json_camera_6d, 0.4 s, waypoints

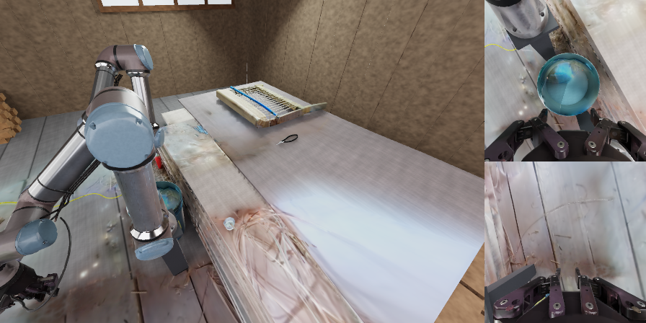R -624 426 618, 2 75 67, -95 23 -22, 32. L -519 102 962, -1 76 65, 100 -3 5, 88. Camera 919, 0 -76 -65
{"right": {"position": [-0.624, 0.426, 0.618], "rotation": [0.318, 0.626, -0.712, -0.948, 0.229, -0.222], "gripper": 0.032}, "left": {"position": [-0.519, 0.102, 0.962], "rotation": [-0.053, -0.649, 0.759, 0.999, -0.029, 0.046], "gripper": 0.088}}

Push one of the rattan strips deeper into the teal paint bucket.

{"right": {"position": [-0.625, 0.426, 0.618], "rotation": [0.318, 0.626, -0.712, -0.948, 0.229, -0.223], "gripper": 0.032}, "left": {"position": [-0.518, 0.101, 0.960], "rotation": [-0.053, -0.645, 0.762, 0.999, -0.030, 0.044], "gripper": 0.088}}
